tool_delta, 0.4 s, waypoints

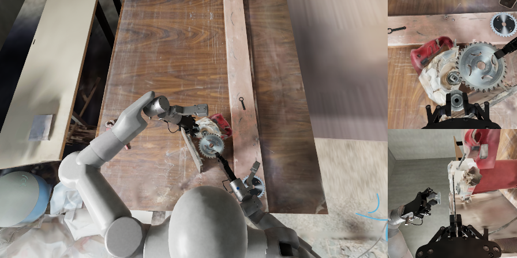R 106 993 283, -50 0 87, 0 100 0, 3. L 7 931 390, 57 82 2, 3 0 -100, 20. Camera 1187, 0 92 38, 100 0 0

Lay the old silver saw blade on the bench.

R543502434500494500497 L500500500500500500491
